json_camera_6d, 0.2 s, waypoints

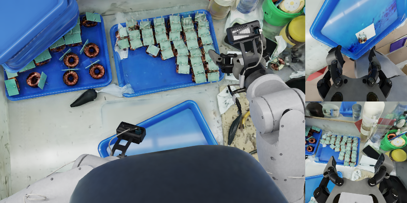R 205 -147 854, -23 -68 69, 96 -27 4, 121. L -42 188 900, 26 15 96, 93 23 -28, 75. Camera 1034, 0 -18 -98
{"right": {"position": [0.205, -0.147, 0.854], "rotation": [-0.162, -0.675, -0.719, 0.961, -0.275, 0.041], "gripper": 0.121}, "left": {"position": [-0.042, 0.188, 0.900], "rotation": [0.257, -0.963, 0.078, 0.932, 0.226, -0.285], "gripper": 0.075}}

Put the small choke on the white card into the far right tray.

{"right": {"position": [0.205, -0.147, 0.854], "rotation": [-0.162, -0.675, -0.719, 0.961, -0.275, 0.041], "gripper": 0.121}, "left": {"position": [0.015, 0.212, 0.913], "rotation": [0.300, -0.938, 0.176, 0.922, 0.237, -0.307], "gripper": 0.062}}
